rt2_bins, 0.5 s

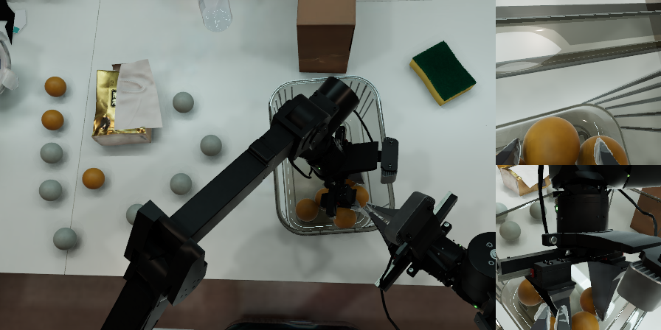R 268 -114 135, 60 71 -37, 77 -64 2, 6. L 314 -102 48, -34 -53 -78, -94 16 30, 45. Camera 150 9 845, 25 9 -96, 3 -100 -8

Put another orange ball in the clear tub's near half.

0 128 128 128 128 128 128 238 128 128 127 127 128 128 116
